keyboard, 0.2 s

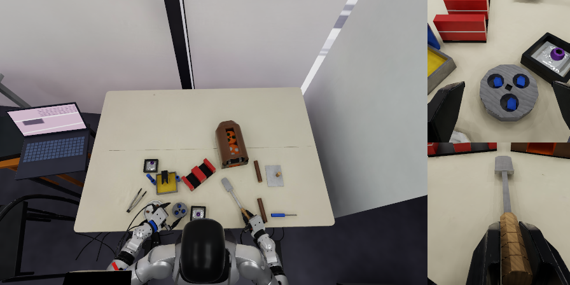R 136 1034 143, -46 34 82, 87 1 49, 17. L -180 1011 148, 66 47 59, 66 0 -75, 79. Camera 1069, 0 90 43, 100 0 0

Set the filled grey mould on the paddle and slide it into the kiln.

R> d15 r19 w15 e3 x17
